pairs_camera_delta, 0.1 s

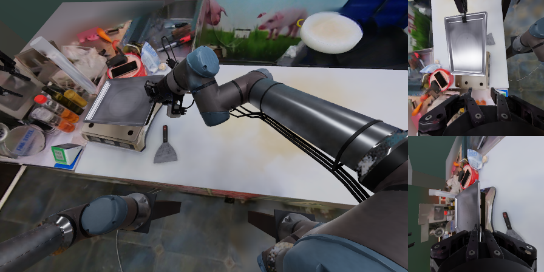R -199 -140 595, -67 14 73, 71 40 58, 9. L -559 -151 459, 11 22 97, -18 96 -20, 51. Camera 752, -7 -40 -91

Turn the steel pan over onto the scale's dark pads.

R: position x=-73 y=+22 z=+71 rotation rx=+1.9 ry=-7.9 rz=+3.3 grip=-9 | L: position x=+0 y=+0 z=+0 grip=-1
